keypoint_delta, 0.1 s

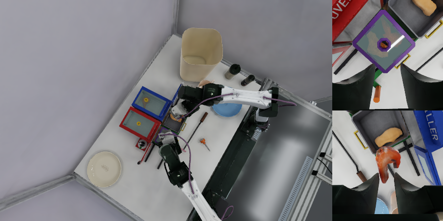R 112 832 157, -39 89 -25, -57 -2 82, 27. L 15 871 -33, -17 78 60, 95 -3 31, 48. Camera 986, 0 98 18, 100 0 0

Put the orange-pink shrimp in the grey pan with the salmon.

R479511476483506541521507500 L501487457489466534488462538
